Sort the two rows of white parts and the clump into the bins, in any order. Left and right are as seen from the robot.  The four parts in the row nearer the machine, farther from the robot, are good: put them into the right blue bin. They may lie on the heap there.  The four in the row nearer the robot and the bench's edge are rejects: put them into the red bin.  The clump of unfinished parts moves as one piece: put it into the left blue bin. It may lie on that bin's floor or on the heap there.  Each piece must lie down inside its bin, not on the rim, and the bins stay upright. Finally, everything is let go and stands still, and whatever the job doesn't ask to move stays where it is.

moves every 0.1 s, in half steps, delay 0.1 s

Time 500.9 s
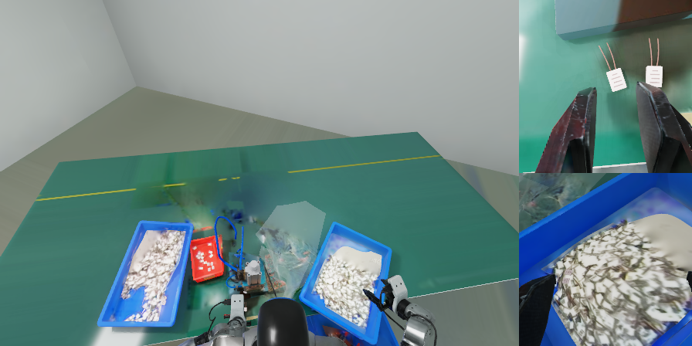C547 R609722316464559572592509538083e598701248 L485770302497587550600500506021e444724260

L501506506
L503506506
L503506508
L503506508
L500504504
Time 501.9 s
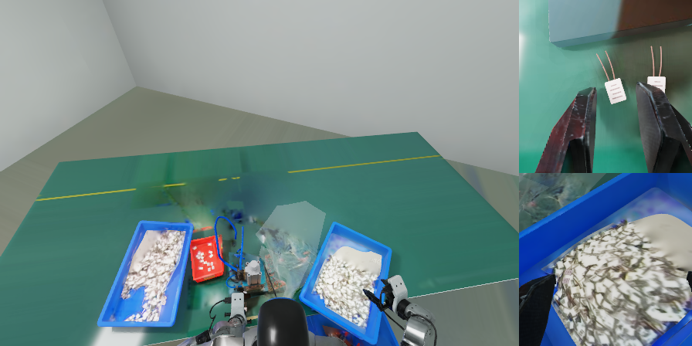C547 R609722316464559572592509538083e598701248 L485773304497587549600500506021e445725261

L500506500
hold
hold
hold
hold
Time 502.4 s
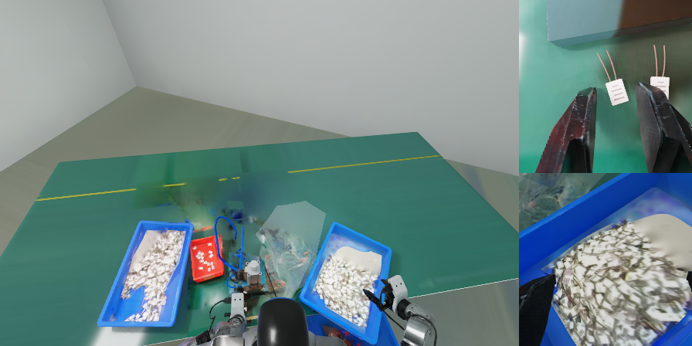C547 R609722316464559572592509538083e598701248 L485774304497587549600500506021e445725261

L502500498500502500479
L502500498500502500479
L500500498500500500490
L500500498500500500491
L500500498498500500491
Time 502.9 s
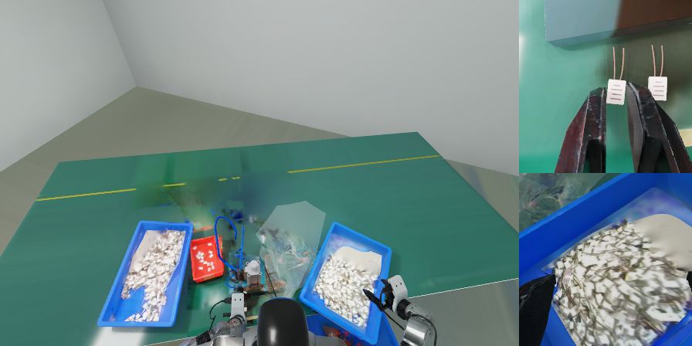C547 R609722316464559572592509538083e598701248 L486774304497587550600500506010e445725261

L500500498498500500491
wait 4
L504490496508514499491
L507478491516528496491
L515470490521540492491
L524468498523542488491
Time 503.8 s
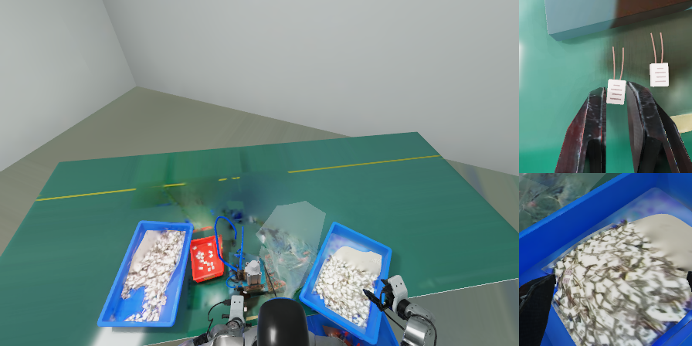C547 R609722316464559572592509538083e598701248 L485772302502585552600499496010e443721259

L528470501523544488491
L534474499521544488491
L538478498517546488491
L542482498513546489491
L540486498511544489492
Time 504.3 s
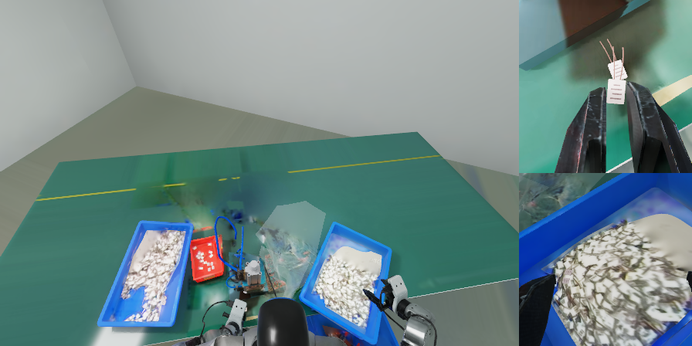C547 R609722316464559572592509538083e598701248 L491768301527577558593494464010e439712258

L538490496509542491492
L536494497507540493492
L536492499507538493492
L532494497506532495492
L532492495506530495492
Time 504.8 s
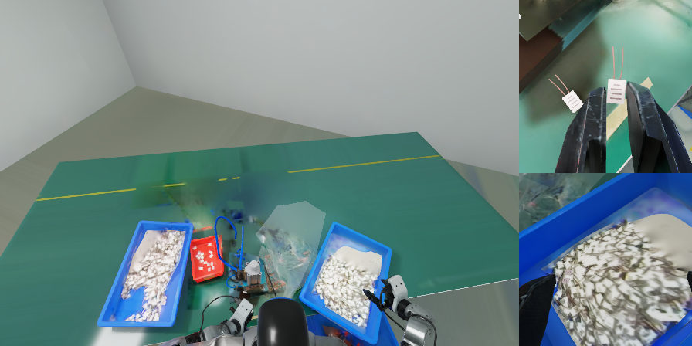C547 R609722316464559572592509538083e598701248 L499765301549570551578491438009e438711262

L532492495504528496492
L532490497504526496492
L532490497504524496492
L532488497504524496492
L534488495503524494492
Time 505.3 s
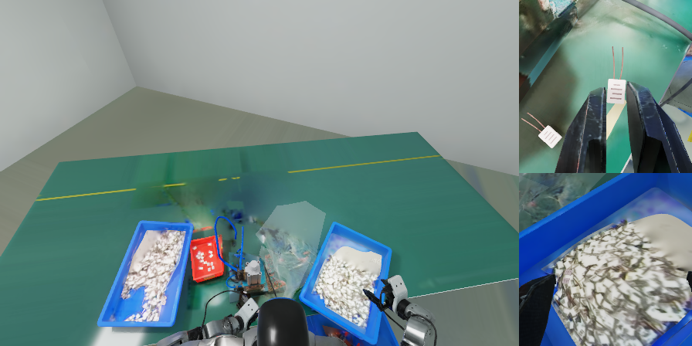C547 R609722316464559572592509538083e598701248 L506763300561567543564490424009e439713265

L534486497503520494492
L534486497504518496492
L532484497504518496492
L532484495504518496492
L532484495501518494492
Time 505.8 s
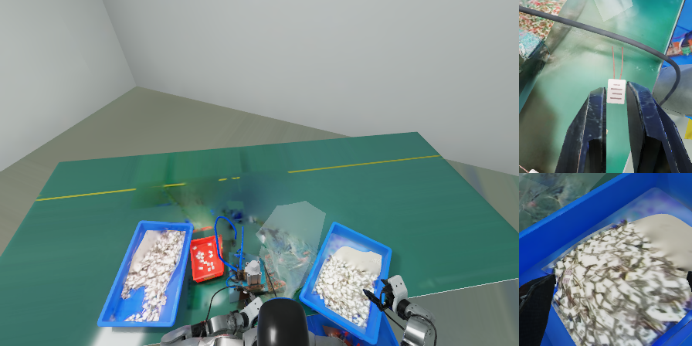C547 R609722316464559572592509538083e598701248 L513760300569563535552491415009e440716269

L534484497501516494492
L532484497502516496492
L532486495502514496492
L532484495502514496492
L532484497502514496492
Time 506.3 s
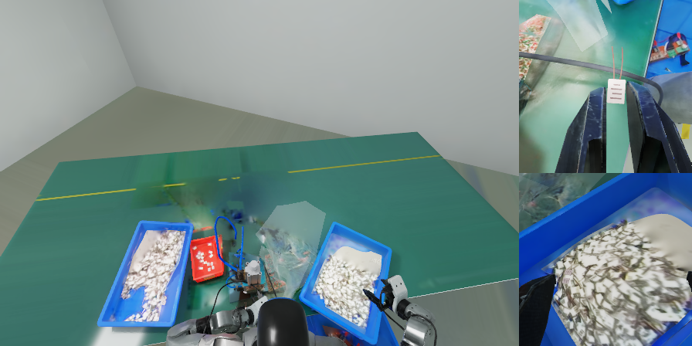C547 R609722316464559572592509538083e598701248 L520757300575560529542491410009e443720274

L530486499502512496492
L530486499502510496492
L530488501500508498492e519510534
L531490505502508500492e522508538
L528490503500508500492
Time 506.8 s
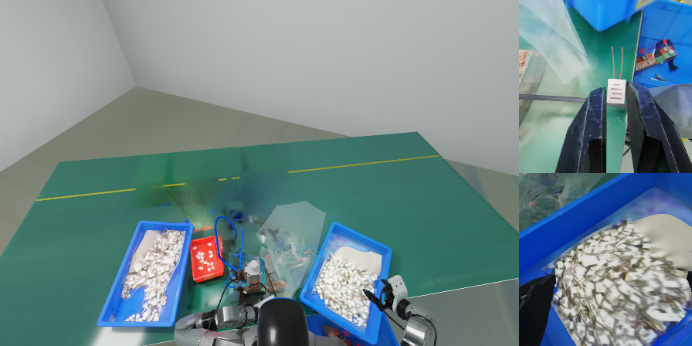C547 R609722316464559572592509538083e598701248 L527753300579557523534491406009e447723280

L528492503
L529492507500502500492
L531492509502502500492
L527494513
L527492511502502500492
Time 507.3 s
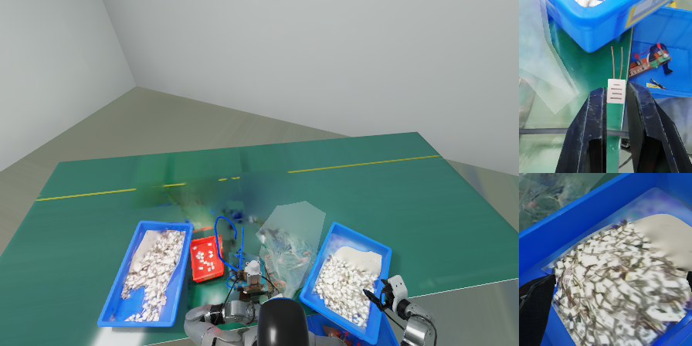C547 R609722316464559572592509538083e598701248 L535751301580556520530492405009e453726287

L527492513502500502492
L528492515
L531490513
L528492515504498502492
L528492517
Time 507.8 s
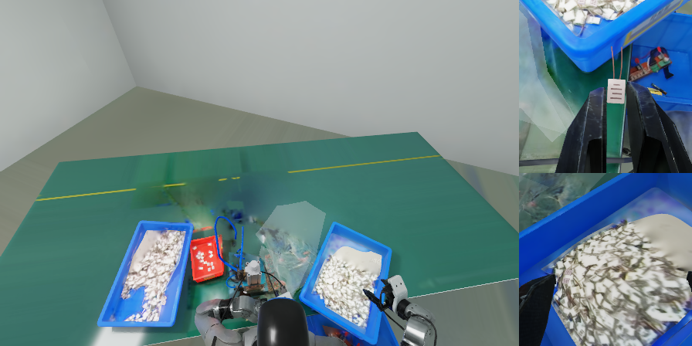C547 R609722316464559572592509538083e598701248 L541749302580557520529493405009e461728292

L530492517504496504492
L530494517502494504492
L532492517502494504492
L530494519502494504492
L530492519502494504492
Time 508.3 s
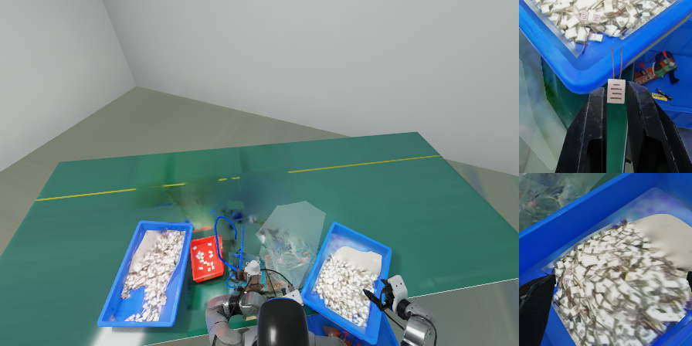C547 R609722316464559572592509538083e598701248 L548748305578558523531495405009e470730296

L528494519502494504492
L528494519504492504492
L530494521505492506492
L530494521505492506492
L530494521503492506492
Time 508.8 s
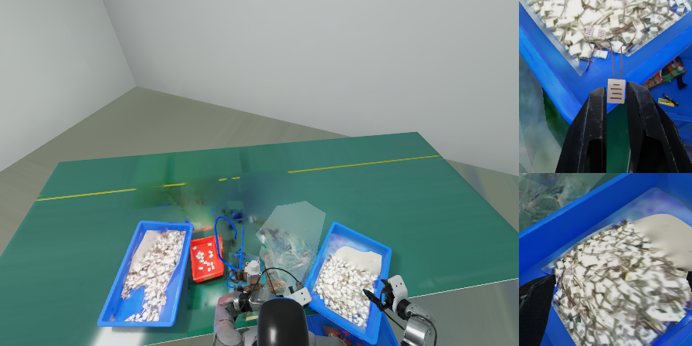C547 R609722316464559572592509538083e598701248 L555747307576560527535498406009e479730299

L528496521502492504492
L530496521502492504492
L530496523503492506492
L533496525505492506492
L530498523503494506492
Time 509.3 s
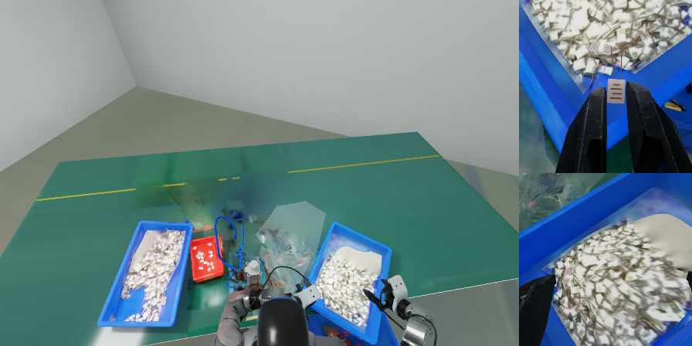C547 R609722316464559572592509538083e598701248 L561747310572562531539500408009e487728300

L530500521502496504492
L529500525504496504492
L531500525504496504492
L533500525502496504492
L533500525502496504492
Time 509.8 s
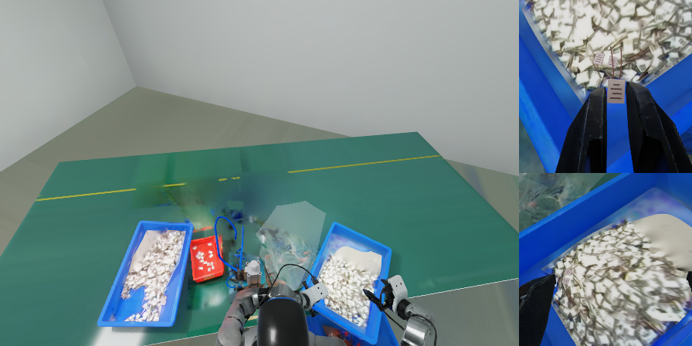C547 R609722316464559572592509538083e598701248 L567749313568565533541503409009e494725301

L529504525502498504492
L528508523502502504492
L528510523502504504492
L529508525503502506492
L528508523502502504492
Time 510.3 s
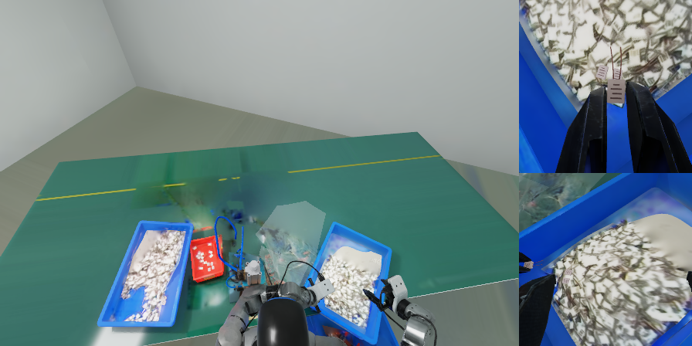C547 R609722316464559572592509538083e598701248 L573752317565569532540505408009e499721302

L518502520
L516504517502502502492
L517504514502506502492
L518506518502506502492
L516506519502506502492
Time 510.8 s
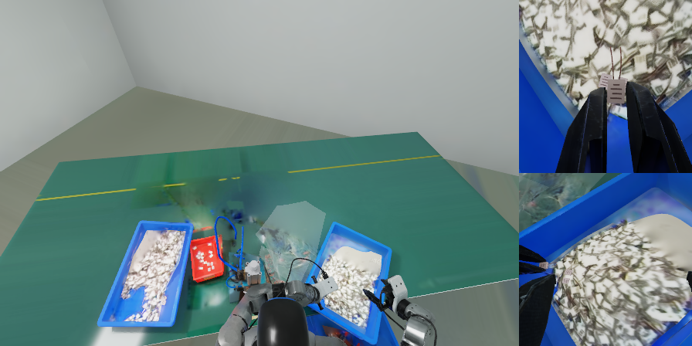C547 R609722316464559572592509538083e598701248 L576755320563572530537506407009e504718303

L516504517
L515504515502504502492
L515502515502504502492
L513500515
L510498515504504500492
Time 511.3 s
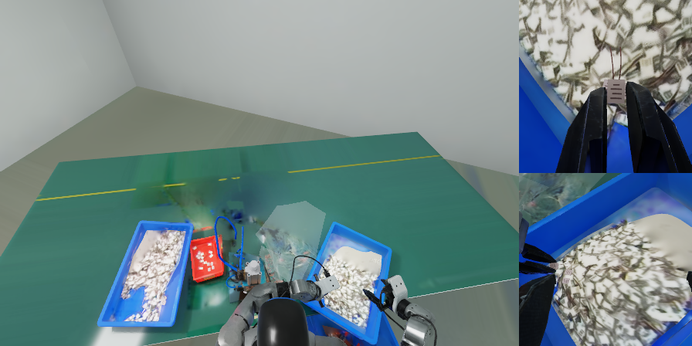C547 R609722316464559572592509538083e598701248 L578759322562574527534506406009e507716302

L509498513
L511496511504504500492
L511496511
L509496511504504500492
L509498511
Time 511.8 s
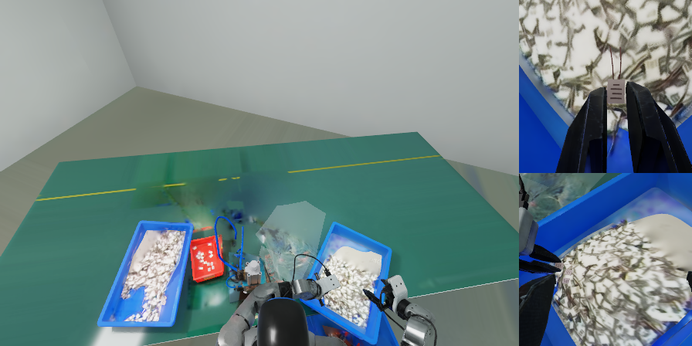C547 R609722316464559572592509538083e598701248 L579760323562574525531506405009e508715302

L509496509504504500492
L509496511504504500492
L509496511502504500492
L509498511502504502492
L507498511
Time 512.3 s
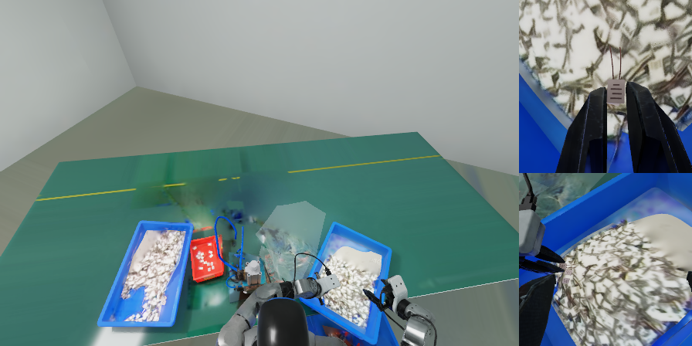C547 R609722316464559572592509538083e598701248 L580762324562575523529505404009e510714301

L507498511504504502492
L505498512504504500492
L507496511504504500492
L505494510
L503492510
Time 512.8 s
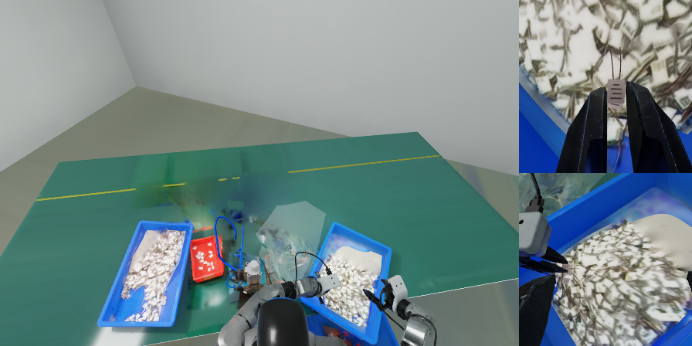C547 R609722316464559572592509538083e598701248 L580763324562576521527505404009e512713300

L505490508
L505490508
L505490508
L505490506
L505490506
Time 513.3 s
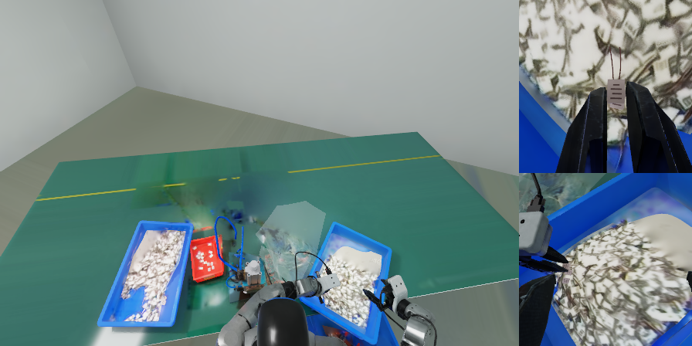C547 R609722316464559572592509538083e598701248 L580763325562576521527505404009e512713300

L504492504
L504492504
L504492504
L504494504
L502494504
L502494504
L502494504
L502494504
L504494502
L502494504
L502494504
L504494502
L502494504504500500514
L502494504504500500511
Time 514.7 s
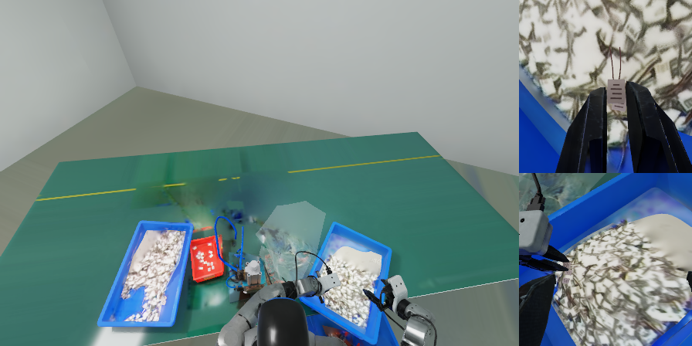C547 R609722316464559572592509538083e598701248 L581763325562576522527506404010e512712300

L504494502502500500508
L502496502
L502496504
L502494504
L498484498502496498500
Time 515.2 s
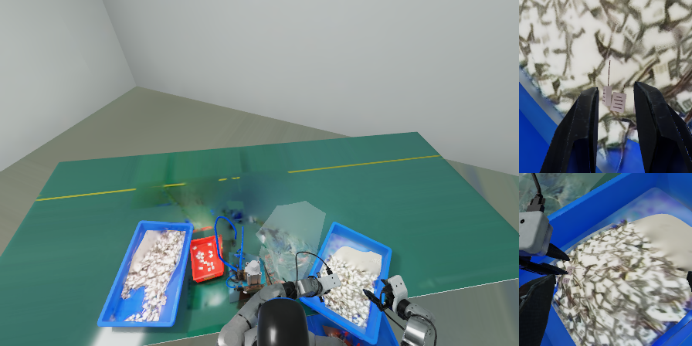C547 R609722316464559572592509538083e598701248 L581763325562576522527506404019e512713300

L493474493504492498500
L494466480502490496500
L496464476500490496500
L494464480499490494500
L492464481499490494500
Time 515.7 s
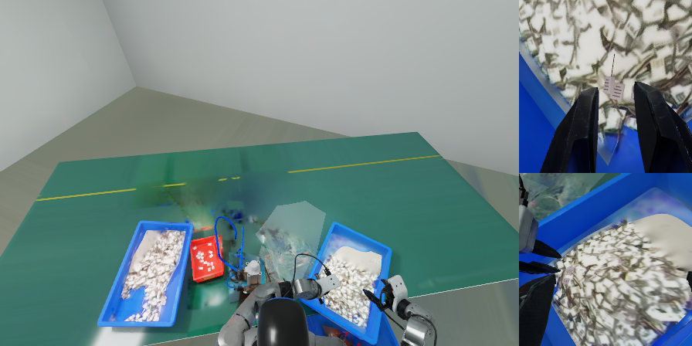C547 R609722316464559572592509538083e598701248 L578759323560575528534508406019e508715302

L490466481499492494500
L488466479499492494500
L488466479499492494500
L488466479499492492500
L484468481499494492500
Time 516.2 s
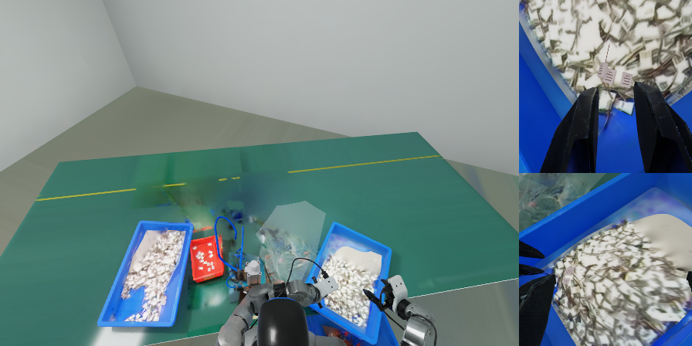C547 R609722316464559572592509538083e598701248 L574754319560574532541507409019e504718302

L482470482499496492500
L480472482499498492500
L480472482499500492500
L482472482499500492500
L480476482499500490500
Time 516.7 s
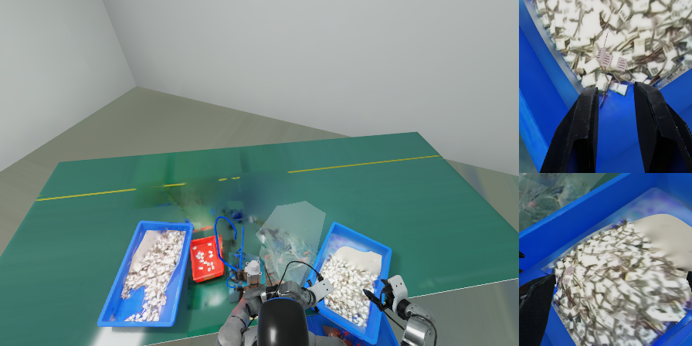C547 R609722316464559572592509538083e598701248 L569751316561572534544505410019e499723301

L478480480499502490500
L474482484499502492500
L478480480499504490500
L476482482499504490500
L476484482499506490500
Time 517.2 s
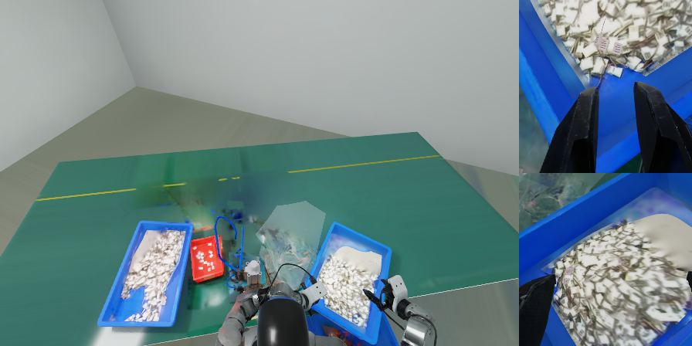C547 R609722316464559572592509538083e598701248 L563749313564569533544502410019e494727300

L476486484499508490500
L476488484499508490500
L476490482497508490500
L476490482497508490500
L476490482497508490500
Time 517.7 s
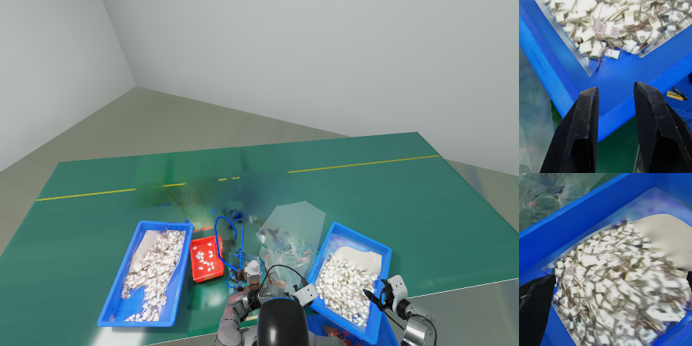C547 R609722316464559572592509538083e598701248 L556748310568567530540499409019e486730299

L474492484499508490500
L476492484499508490500
L475492488499508490500
L477492488499508490500
L475494490501506490500
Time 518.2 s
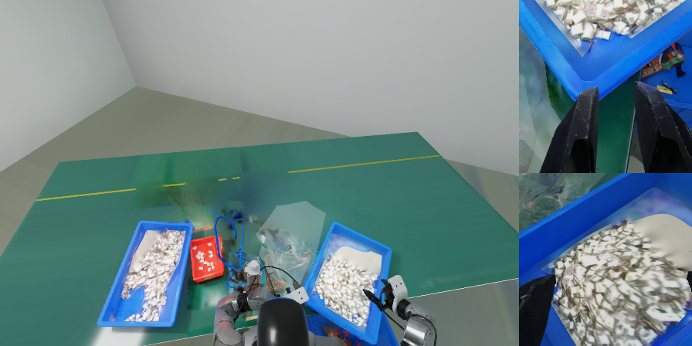C547 R609722316464559572592509538083e598701248 L549749306573564524535495406019e476731297

L477494488501506490500
L477494490501504490500
L475494490499504492500
L475494492499504492500
L475494494501502492500
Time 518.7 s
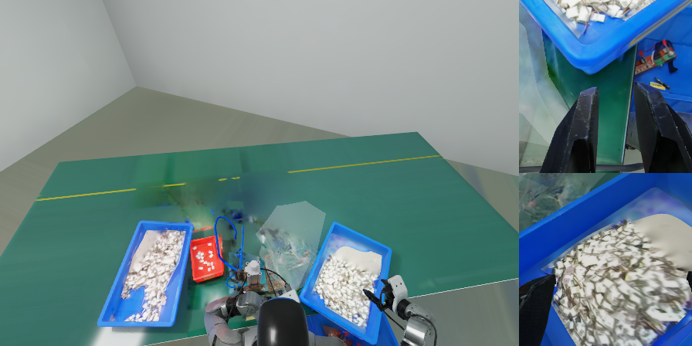C547 R609722316464559572592509538083e598701248 L543750304576562520531492405019e467731293

L475496492501502492500
L475498492501500492500
L475496494501500492500
L475496494503500492500
L475498494503500494500
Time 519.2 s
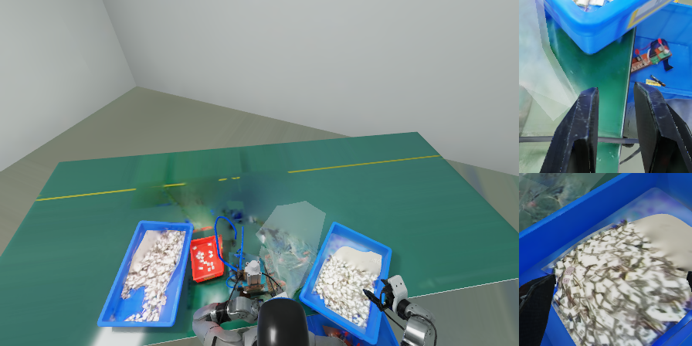C547 R609722316464559572592509538083e598701248 L536752302578560519531490405019e458729287

L476498496503498494500
L475500494501498494500
L475500494501496494500
L475502494502496496500
L476500496504494496500
